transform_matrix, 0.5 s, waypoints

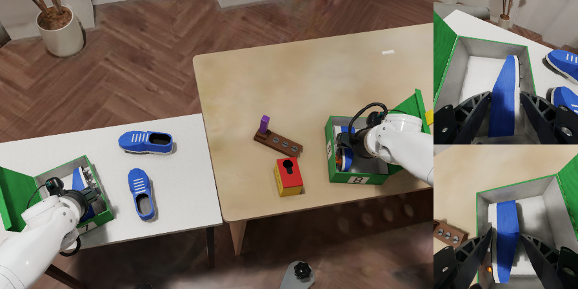R 538 -384 49, 43 6 -90, -30 -93 -20, 53. L 479 364 46, 57 1 -82, 31 -93 21, 53. Camera 41 62 1051, 48 -6 -88, -13 -99 0
right matrix: 0.852 -0.295 0.433 0.538 -0.354 -0.933 0.061 -0.384 0.386 -0.205 -0.900 0.049; gripper: 0.053
left matrix: 0.763 0.314 0.565 0.479 0.377 -0.926 0.007 0.364 0.526 0.208 -0.825 0.046; gripper: 0.053

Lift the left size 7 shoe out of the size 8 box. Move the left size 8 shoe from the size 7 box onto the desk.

right matrix: 0.852 -0.296 0.432 0.538 -0.355 -0.933 0.060 -0.384 0.385 -0.204 -0.900 0.049; gripper: 0.013
left matrix: 0.761 0.315 0.566 0.479 0.377 -0.926 0.009 0.359 0.527 0.207 -0.824 0.131; gripper: 0.012
